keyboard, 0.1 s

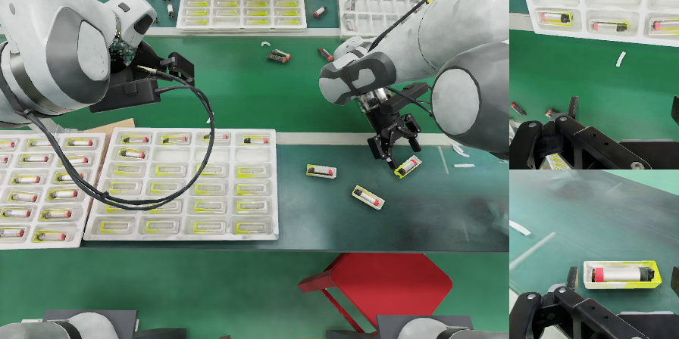R 403 684 369, 51 47 -72, -82 0 -58, 87. L -176 485 442, 29 90 32, -96 29 6, 88. Camera 714, 0 89 45, 100 0 0

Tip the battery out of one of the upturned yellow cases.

R> d1 f2 s1
